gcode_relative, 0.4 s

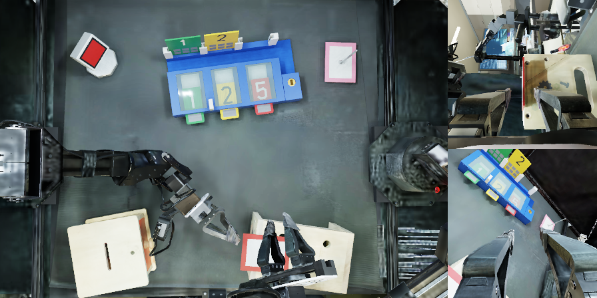R -102 -107 253, 89 15 -42, 41 -65 64, 30. L -153 -37 130, -74 -68 -1, 0 1 -100, 28. Camera -1 1 853, 5 -2 -100, 0 -100 2

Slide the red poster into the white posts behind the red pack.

T1 G91 G1 X-0.4 Y-0.6 Z-0.1 A0.0 B0.0 C0.0 S29.9
T2 G91 G1 X-7.0 Y-6.0 Z0.4 A0.0 B0.0 C0.0 S28.4
